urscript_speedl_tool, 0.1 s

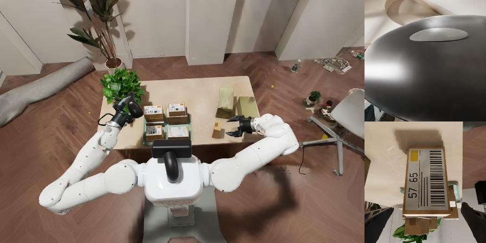R 275 1117 592, -79 57 23, -28 0 -96, 81. L -296 889 634, 44 -3 90, 41 89 -17, 50. Camera 1256, -1 87 49, 100 2 0

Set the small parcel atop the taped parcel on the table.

speedl(in_tool([0.001, 0.000, 0.034, 0.00, 0.00, 0.00]), a=5) # right
rq_move(0) # right
speedl(in_tool([0.000, 0.000, 0.000, 0.00, 0.00, 0.00]), a=5) # left
rq_move(241) # left
